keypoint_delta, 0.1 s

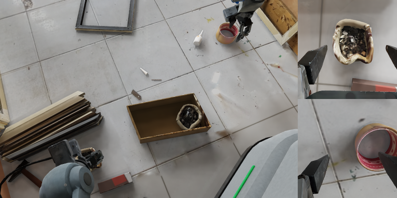R 352 782 612, 0 100 0, -22 0 98, 74. L -210 773 100, -16 94 31, 89 0 45, 83. Camera 864, 0 93 38, 100 0 0

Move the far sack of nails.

R502500506498500505501500496 L494505507500501493507501499
